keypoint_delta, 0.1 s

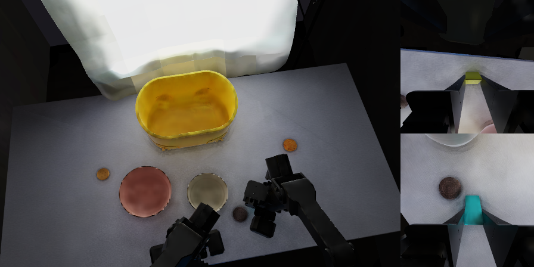R 177 974 207, -23 97 9, 35 0 94, 26. L -35 974 74, -1 100 -2, -97 -1 -26, 24. Camera 996, 0 91 41, 100 0 0

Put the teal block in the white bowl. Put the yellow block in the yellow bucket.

R500500500502500505498500496 L500491501505500501494500499
